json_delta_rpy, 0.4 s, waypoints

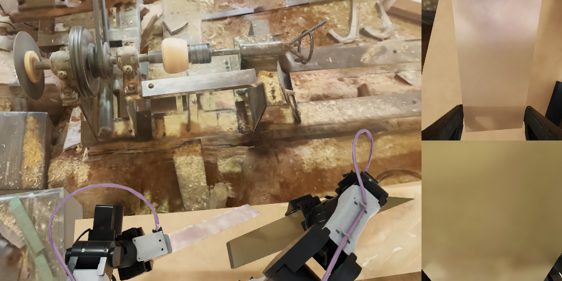R 167 -304 111, -12 42 -90, -96 -29 -1, 75. L 136 78 115, 5 -33 -94, -97 -25 3, 49. Camera 80 -78 1011, 36 -3 -93, -7 -100 0

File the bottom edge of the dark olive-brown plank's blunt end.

{"right": {"position": {"x": -0.1, "y": 0.1, "z": -0.2}, "rotation": {"roll": -0.4, "pitch": 0.0, "yaw": -0.6}, "grip": 0.37}, "left": {"position": {"x": -28.8, "y": -49.5, "z": 25.5}, "rotation": {"roll": -16.2, "pitch": -4.2, "yaw": -1.0}, "grip": 0.07}}
